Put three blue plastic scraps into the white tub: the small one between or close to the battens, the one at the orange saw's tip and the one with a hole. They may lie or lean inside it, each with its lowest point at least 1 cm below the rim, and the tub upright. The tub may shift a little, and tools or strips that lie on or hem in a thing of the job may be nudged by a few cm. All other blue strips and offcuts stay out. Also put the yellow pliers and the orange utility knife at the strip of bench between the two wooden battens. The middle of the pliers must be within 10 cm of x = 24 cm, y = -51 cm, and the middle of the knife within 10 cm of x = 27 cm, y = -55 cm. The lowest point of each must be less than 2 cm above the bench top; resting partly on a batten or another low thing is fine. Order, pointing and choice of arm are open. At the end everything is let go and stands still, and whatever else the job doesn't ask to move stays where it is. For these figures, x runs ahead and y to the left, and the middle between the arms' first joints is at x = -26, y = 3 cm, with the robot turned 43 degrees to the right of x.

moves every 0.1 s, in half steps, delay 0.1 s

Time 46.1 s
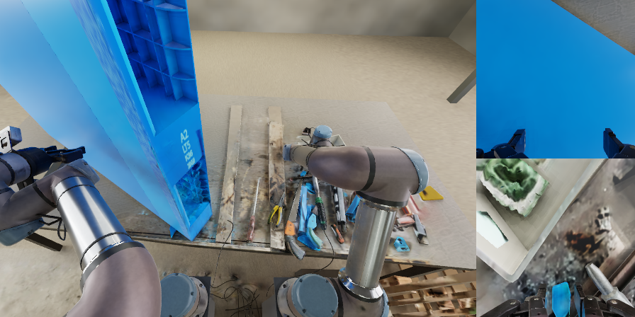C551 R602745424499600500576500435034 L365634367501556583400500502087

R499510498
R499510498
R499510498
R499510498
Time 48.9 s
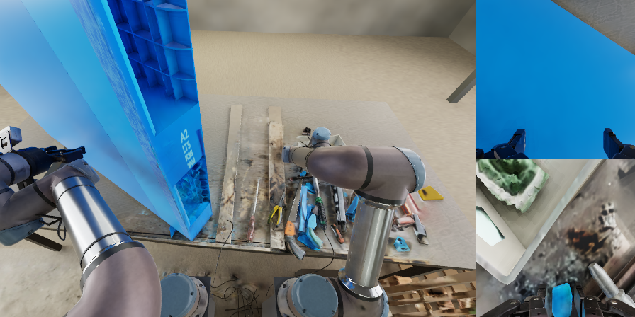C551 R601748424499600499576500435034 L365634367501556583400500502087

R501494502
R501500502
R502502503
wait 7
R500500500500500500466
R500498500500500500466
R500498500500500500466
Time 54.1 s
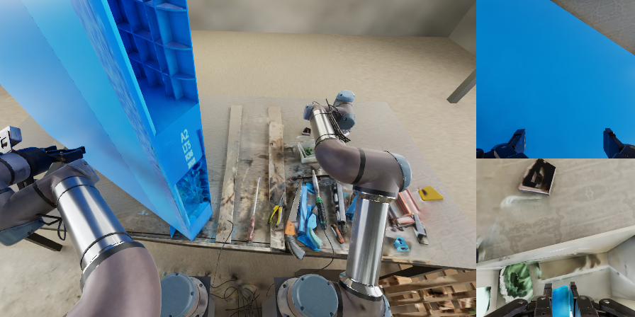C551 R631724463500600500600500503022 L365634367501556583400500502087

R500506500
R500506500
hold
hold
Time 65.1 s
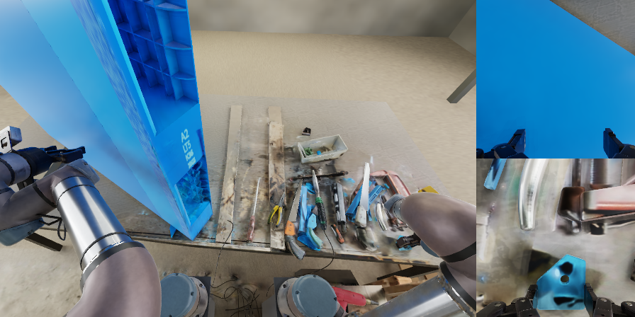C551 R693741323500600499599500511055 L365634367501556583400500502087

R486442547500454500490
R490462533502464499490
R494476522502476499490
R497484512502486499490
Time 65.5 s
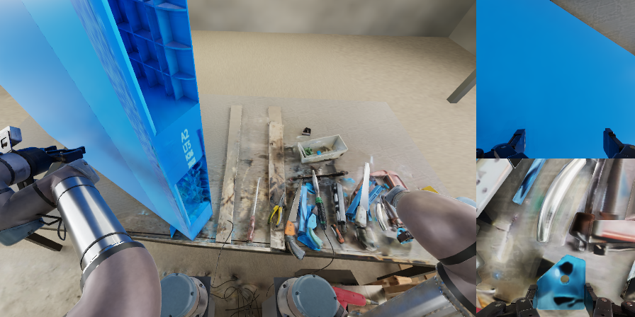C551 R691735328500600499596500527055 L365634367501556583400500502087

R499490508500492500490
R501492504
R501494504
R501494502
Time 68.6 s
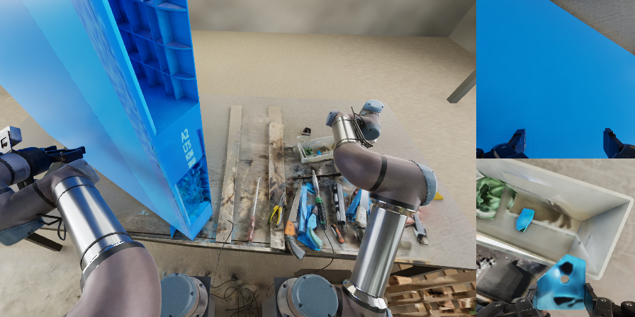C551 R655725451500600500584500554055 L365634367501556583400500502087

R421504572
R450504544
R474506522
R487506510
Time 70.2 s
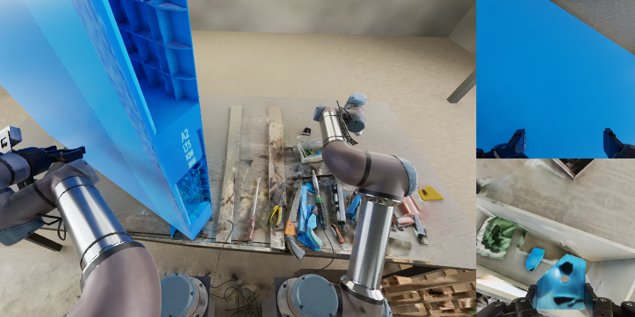C551 R645728460500600500583500556055 L365634367501556583400500502087

R500642497
R500602497
R500560497
R500532497
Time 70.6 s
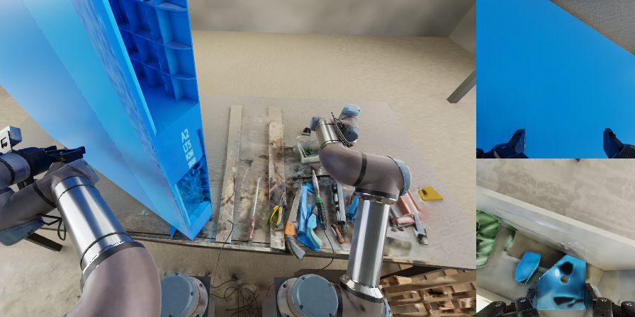C551 R645743460500600500583500556055 L365634367501556583400500502087

R500516497
R499508498
R500504500
hold
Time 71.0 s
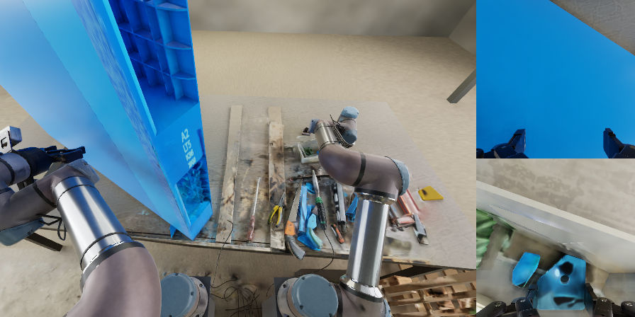C551 R645745460500600500583500556055 L365634367501556583400500502087

hold
hold
hold
hold
R500496500500500500514
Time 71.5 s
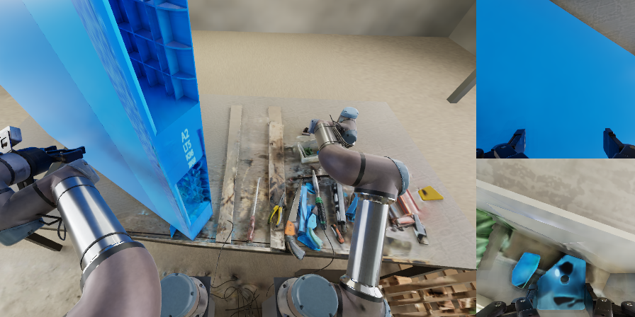C551 R645746460500600500583500556055 L365634367501556583400500502087

R500496500500500500513
R500488500500500500513
R500480500500500500513
R500456500500500500511
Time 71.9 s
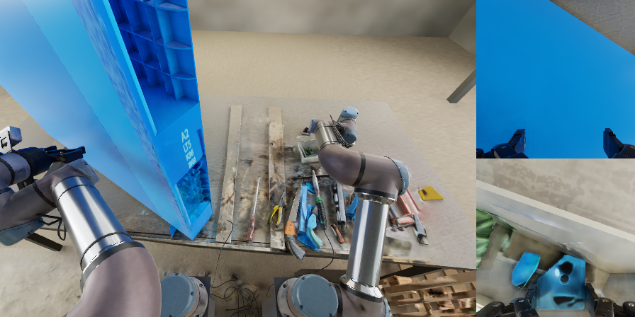C551 R645745460500600500583500556069 L365634367501556583400500502087

R500432500
R496402495
R493378491
R479376466500484500500
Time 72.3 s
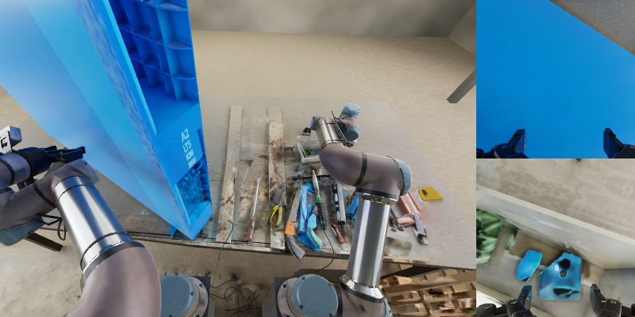C551 R645737459500600499583500556069 L365634367501556583400500502087

R463380443500468500500
R447392419500450500500
R437402402500440500500
R445424416500442500500
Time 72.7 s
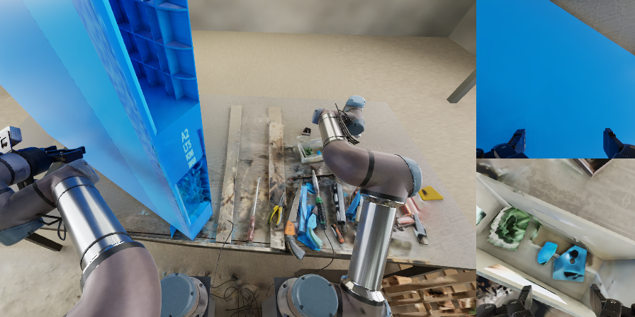C551 R640723453500600499574500567069 L365634367501556583400500502087

R456444433501446502500
R470464458501460502500
R480480475501474502500
R489488486500486500500
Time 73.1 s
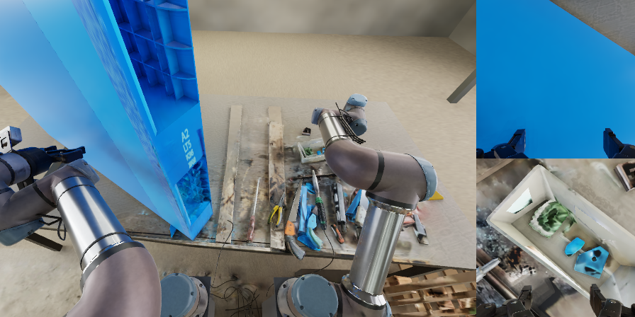C551 R635717445500600499559501581069 L365634367501556583400500502087

R492494493500492500500
R496496498
R497498500
hold
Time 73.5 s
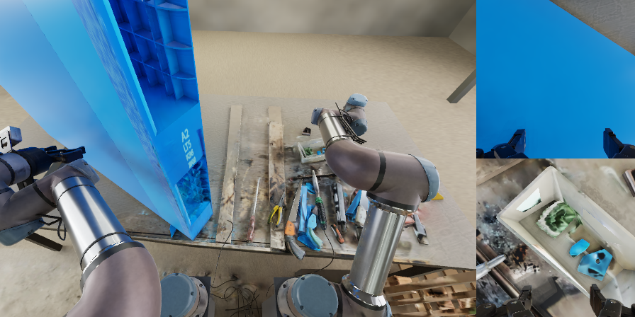C551 R635716444500600499556501583069 L365634367501556583400500502087

R494502495
R482512484500494500500
R465526464500486500500
R443542440502478499500
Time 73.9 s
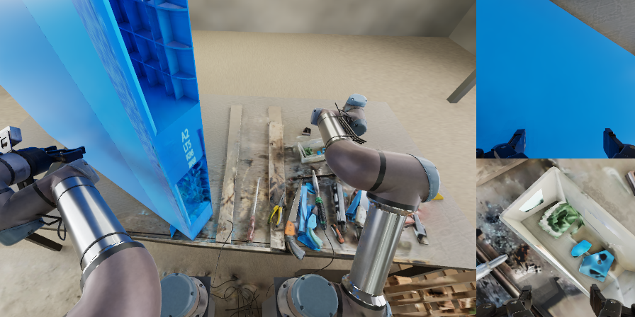C551 R633717443500600499555501584069 L365634367501556583400500502087

R422556413502470499500
R406570386502462499500
R395578362500458500500
R391582341500454500500
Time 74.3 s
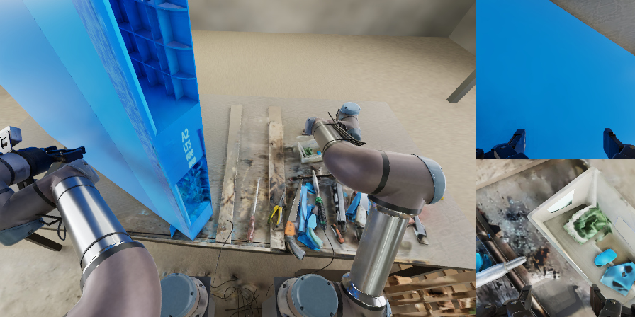C551 R624724432500600500543500590069 L365634367501556583400500502087

R393582327500452500500
R399576322500454500500
R413568330500458500500
R429556350500466500500
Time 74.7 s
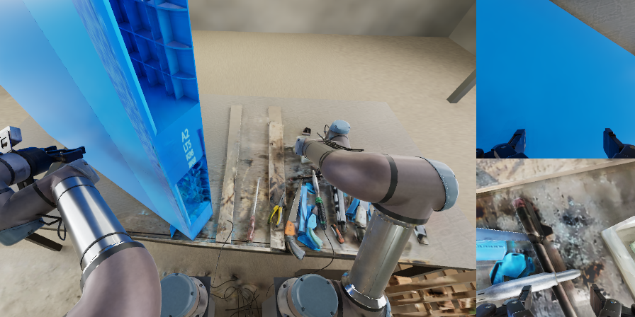C551 R611733412500600499525500597069 L365634367501556583400500502087

R449542385501474502500
R467526425501484502500
R481516456501490502500
R490508477
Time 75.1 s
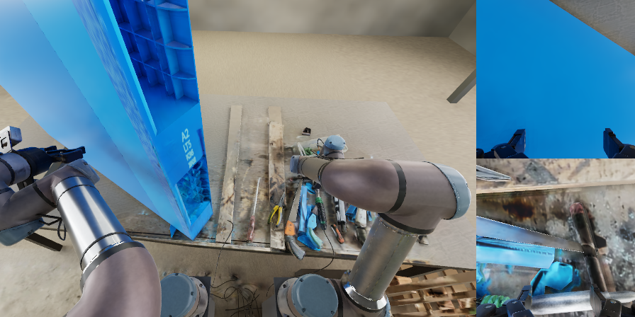C551 R605738399500600500515500599069 L365634367501556583400500502087

R495504491
R498502497
hold
hold
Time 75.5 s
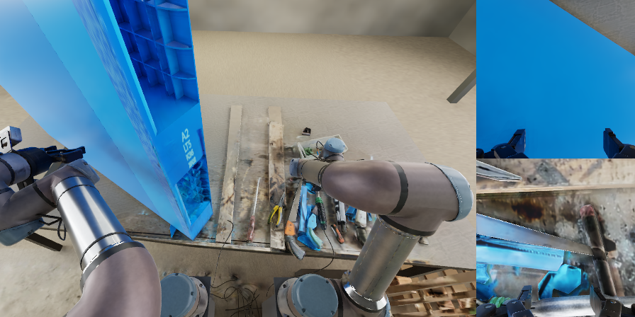C551 R604738397500600500513500599069 L365634367501556583400500502087

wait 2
R501522502
R500564500
R502586499
R500578497
R500556497
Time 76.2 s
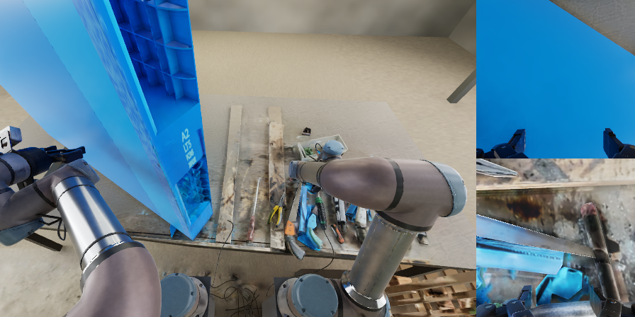C551 R604745398500600500513500599069 L365634367501556583400500502087

R500534497
R500518497
R500510497
R500506497
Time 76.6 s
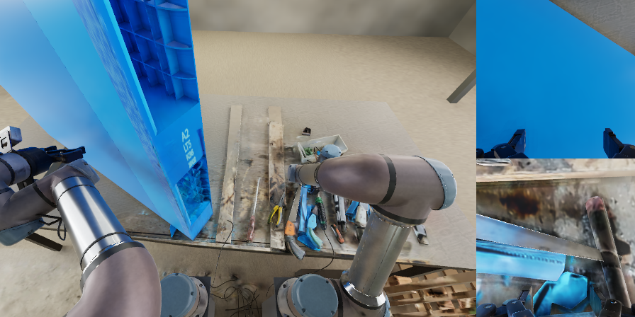C551 R604749398500600500513500599069 L365634367501556583400500502087

R500504497
hold
hold
hold
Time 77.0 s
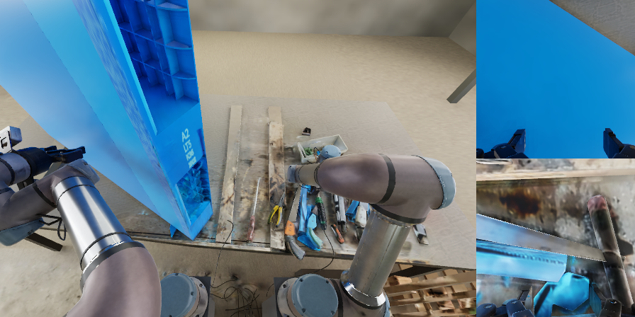C551 R604749397500600500514500599069 L365634367501556583400500502087

hold
R501498502500500500483
R501498502500500500483
R501498502500500500483
hold
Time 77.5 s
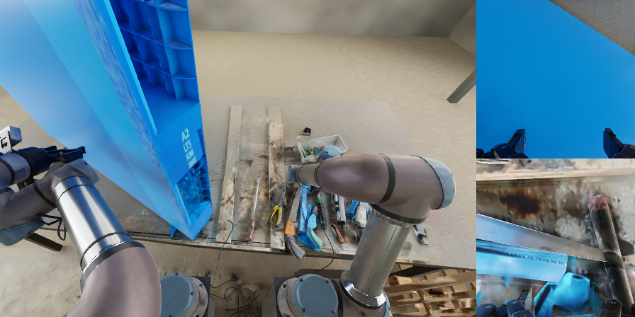C551 R604749397500600500514500599061 L365634367501556583400500502087

R501498502500500500490
R501498502500500500490
R500498500500500500490
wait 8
R498502501500508500490
R498502504500516500490
R497502505500520500490
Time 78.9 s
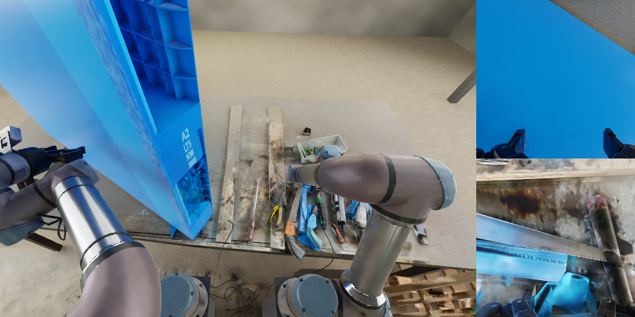C551 R604749397500600500515500599061 L365634367501556583400500502087

R495502506500526500490
R496502508500530500490
R495502509500532500490
R496502508500530500490
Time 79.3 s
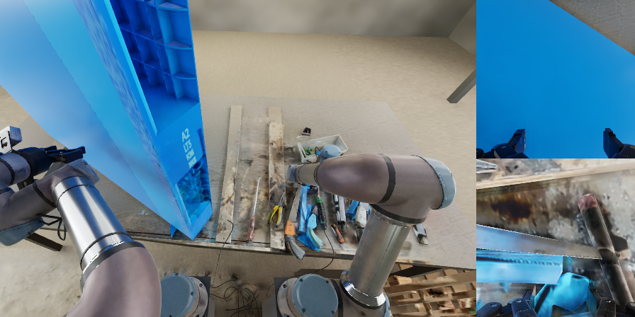C551 R604749398500600500526500597061 L365634367501556583400500502087

R496502508500532500490
R496502508499536498490
R496502508499538498490
R496502508499530498490
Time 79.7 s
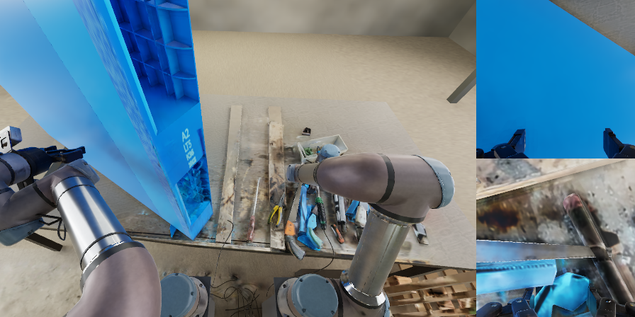C551 R603749399500600500539500592061 L365634367501556583400500502087

R495502506500532500490
R495502506500534500490
R497502505500532500490
R497502505500524500490
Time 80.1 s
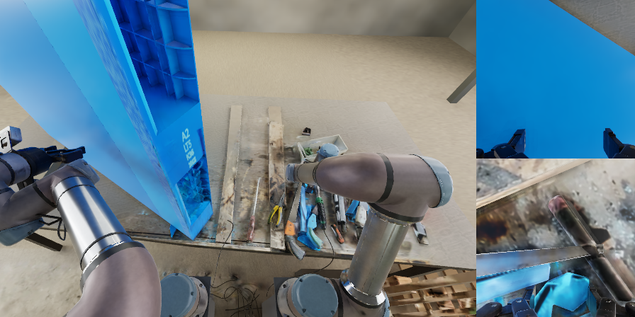C551 R603749399500600500551500586061 L365634367501556583400500502087

R498502504500516500490
R500502503500508500490
hold
hold
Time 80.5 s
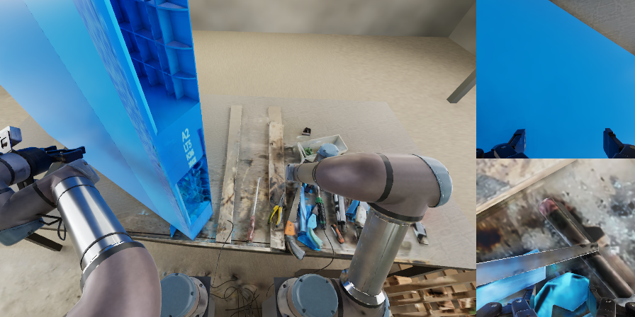C551 R603749399500600500556500583061 L365634367501556583400500502087

hold
R500496503
R500490503
R502466506
R505444509
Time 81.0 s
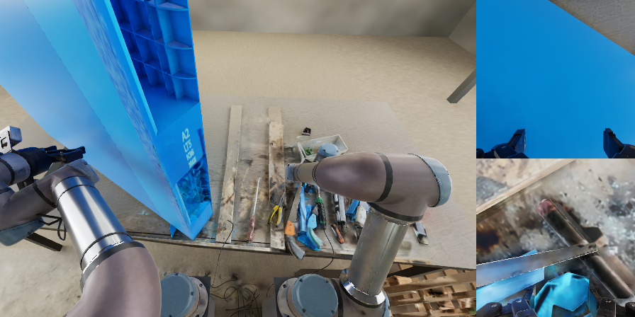C551 R603749400500600500557500582061 L365634367501556583400500502087

R522420541500510500490
R539404569500520500490
R556398598500530500490
R567396615500538500490
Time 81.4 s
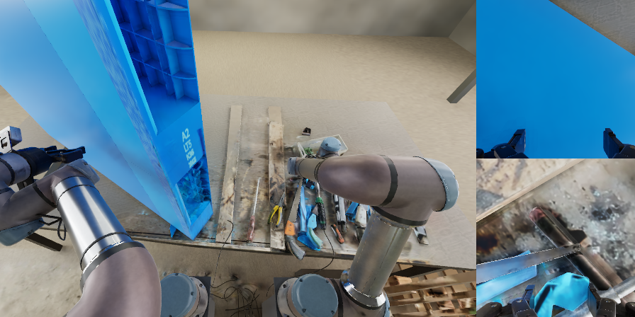C551 R605740406500600500561500579061 L365634367501556583400500502087

R574396627500540500490
R577400631500542500490
R579400634500542500490
R579402634500542500490
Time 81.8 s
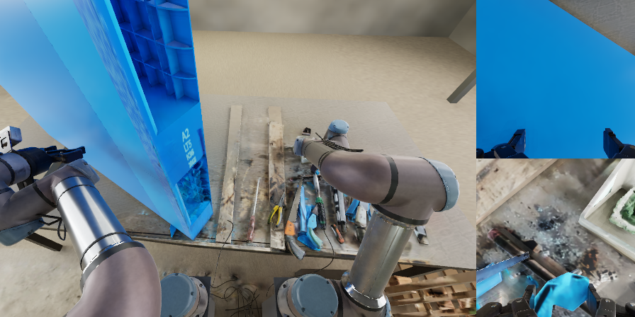C551 R614727421500600500573500568061 L365634367501556583400500502087

R577402635500544500490
R577402635500544500490
R577402635500544500490
R562426602500532500490
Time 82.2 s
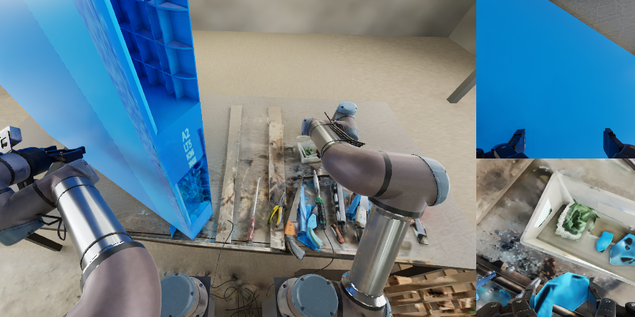C551 R623716438500600500585500553061 L365634367501556583400500502087

R562426602500532500490
R563424603500532500490
R567416615498536501490
R558428597498536501490
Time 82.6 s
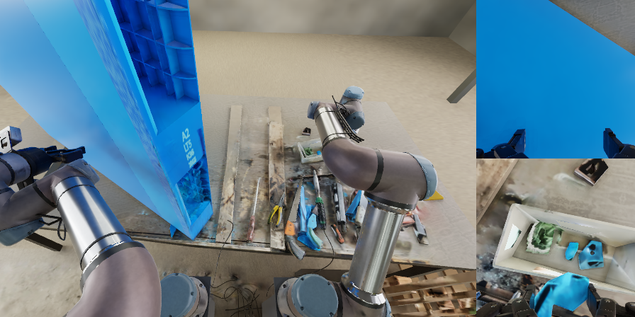C551 R630706451500600500591500541061 L365634367501556583400500502087

R545444574498534501490
R529466543500524500490
R516482523500516500490
R509490511500508500490
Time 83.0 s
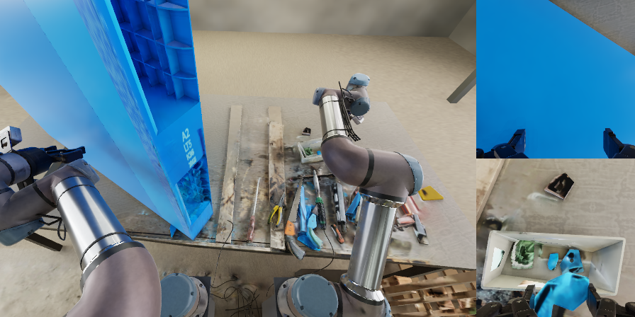C551 R635700460500600500596500529061 L365634367501556583400500502087

R505496503
R503498500
hold
hold
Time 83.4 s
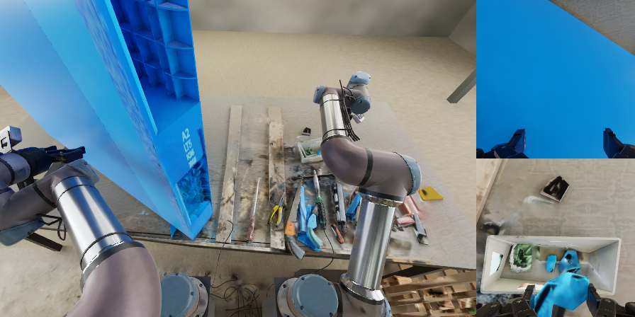C551 R636699461500600500596500527061 L365634367501556583400500502087

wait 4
R501528504
R503596510
R503684513
R502758509
R501724504
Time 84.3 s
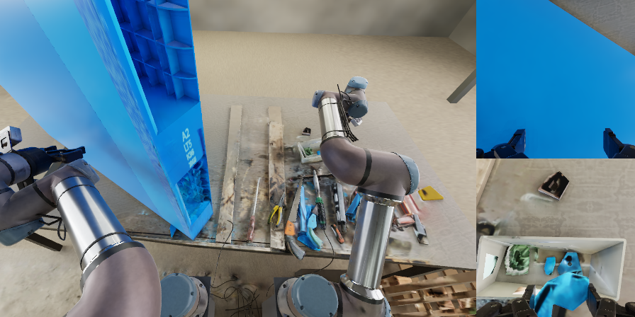C551 R636713462500600500596500528061 L365634367501556583400500502087

R498732494
R497690487
R497638487
R497590490
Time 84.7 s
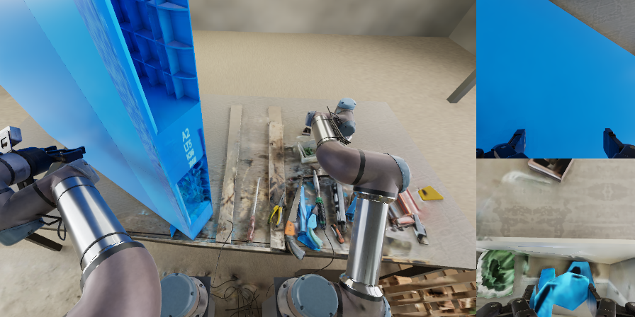C551 R636739461500600500596500528061 L365634367501556583400500502087

R498550494
R499526496
R499512498
R500506500
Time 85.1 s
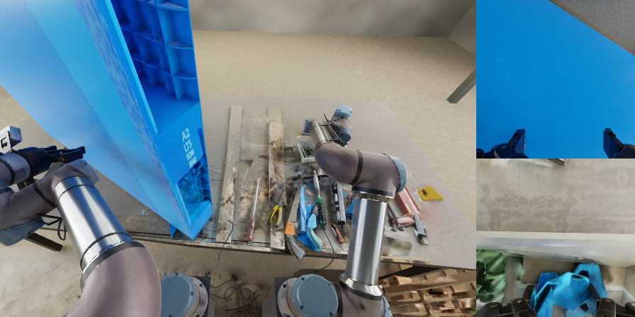C551 R636745461500600500596500528061 L365634367501556583400500502087

hold
hold
hold
R500496500
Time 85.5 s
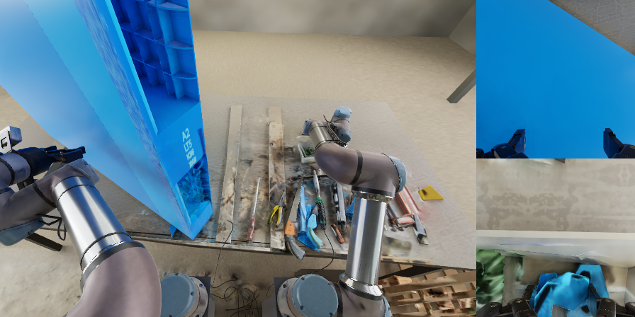C551 R636745460500600500596500528061 L365634367501556583400500502087

R500496500
R500496500
R500496500
R501496502
R500496503
R500496503
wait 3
R500498500500500500514
R500498500500500500512
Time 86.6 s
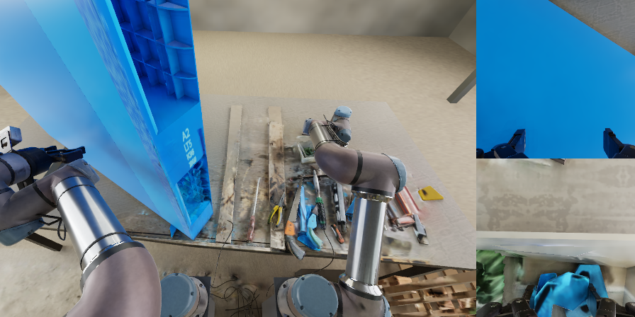C551 R636745461500600500596500527061 L365634367501556583400500502087

R499490498500500500512
R499484498500500500512
R500460500
R500438500
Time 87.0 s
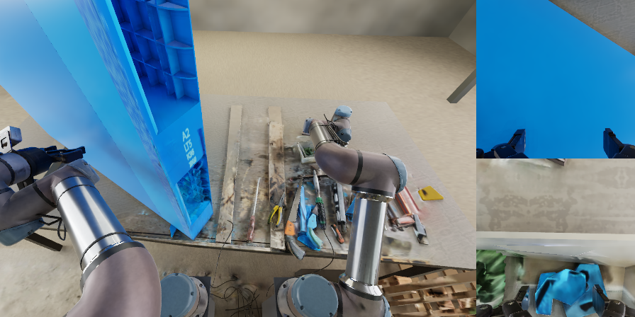C551 R636743461500600500596500527073 L365634367501556583400500502087

R500416497
R499398496
R497398474
R494402454500502500500
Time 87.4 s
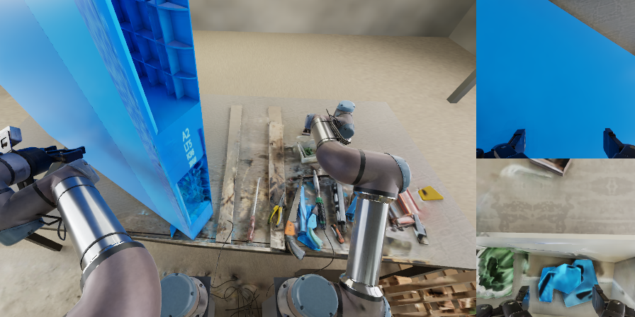C551 R636733460500600500596500527073 L365634367501556583400500502087

R496424450
R496446450
R499468463
R499484476
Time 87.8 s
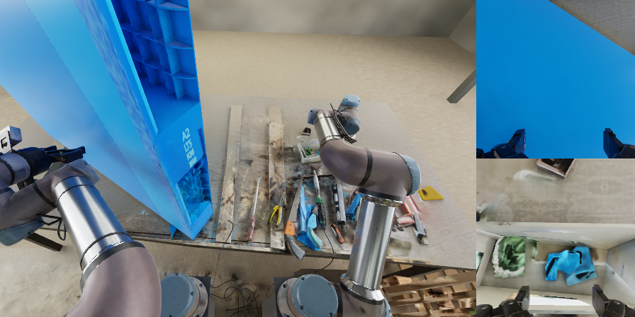C551 R635724455500600500596500527073 L365634367501556583400500502087

R500494487
R499498493
hold
hold
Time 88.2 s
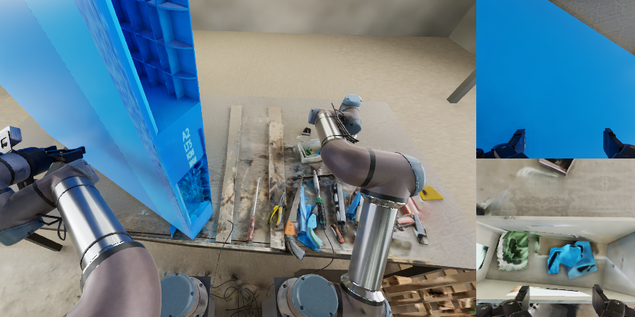C551 R635723453500600500596500527073 L365634367501556583400500502087

hold
R503502495
R506502482
R509500463
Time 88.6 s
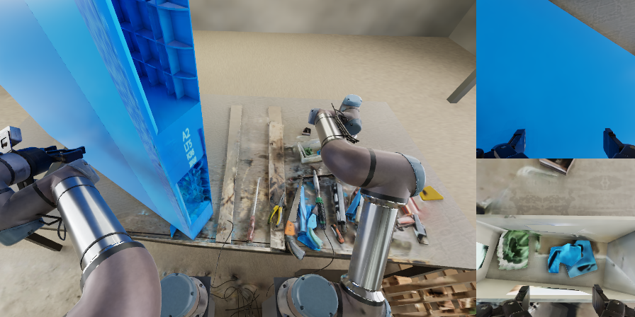C551 R635723453500600500596500527073 L365634367501556583400500502087

R514498436
R516498406
R518500377
R519502346
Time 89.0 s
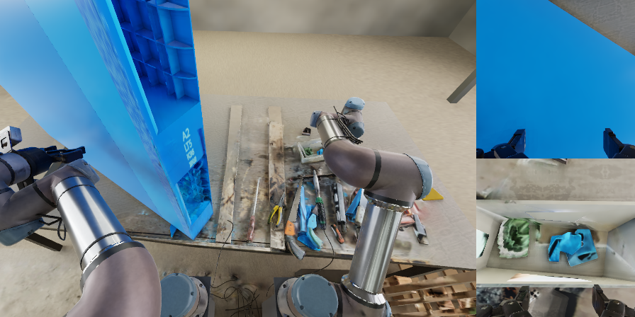C551 R637723445500600500596500526073 L365634367501556583400500502087

R517506317
R512510291
R505514265
R496520244
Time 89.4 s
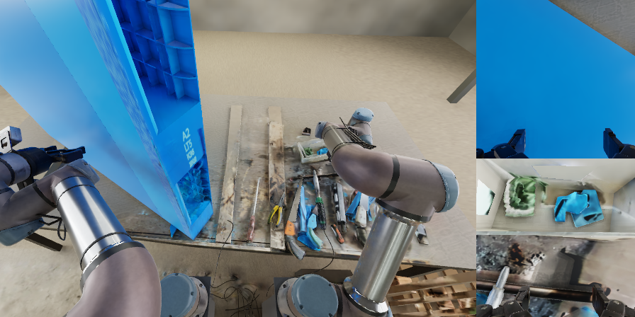C551 R639723422500600500596500526073 L365634367501556583400500502087

R495518298
R488522289
R479526278
R469534253
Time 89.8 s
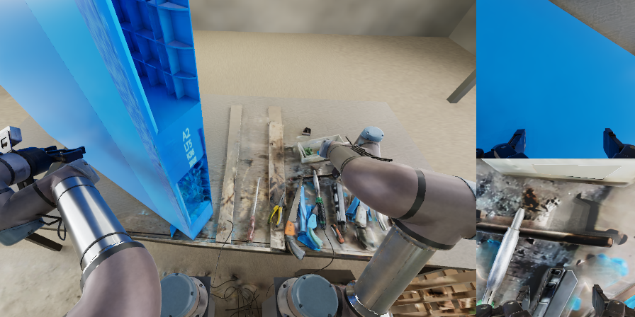C551 R638726396500600500596500526073 L365634367501556583400500502087

R472528301
R466532291
R459536288
R452540276
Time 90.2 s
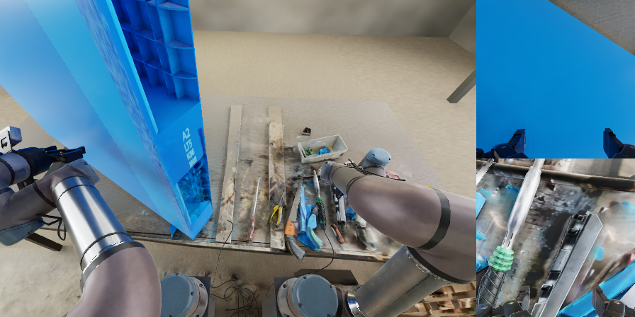C551 R635729369500600500596500526073 L365634367501556583400500502087

R448544274
R446544288
R449540311
R456534346
